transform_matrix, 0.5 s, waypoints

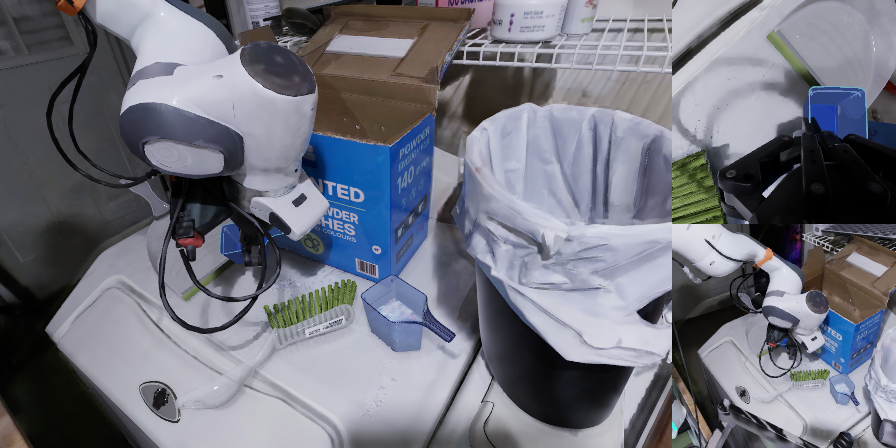R 473 -70 68, 7 49 -87, 63 65 42, 2. Camera 195 -501 443, 62 54 -57, 61 -79 -8
matrix: -0.770 0.635 0.071 0.473 0.581 0.650 0.491 -0.070 0.266 0.419 -0.868 0.068; gripper: 0.002

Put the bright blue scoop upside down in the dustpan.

matrix: -0.964 0.243 0.104 0.456 0.259 0.789 0.557 -0.064 0.053 0.564 -0.824 0.088; gripper: 0.000
